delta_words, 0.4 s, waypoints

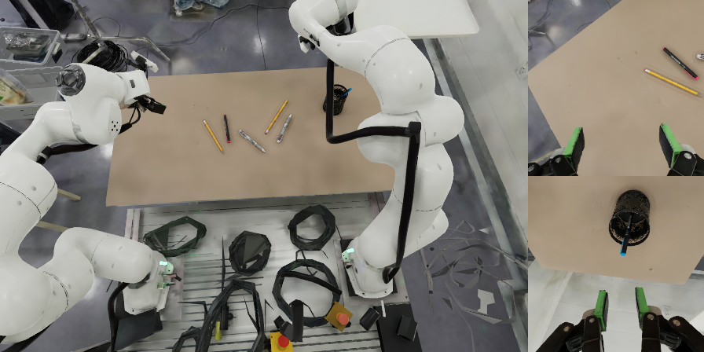R 266 794 783, 39 91 -11, -14 17 97, 29. L -360 796 609, 14 86 49, 87 13 -48, 80. Camera 1057, 0 92 40, 100 0 0

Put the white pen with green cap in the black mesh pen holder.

R left 51 down 102 near 10 tipnear 15 ccw 17 tipleft 12 open 1 L right 0
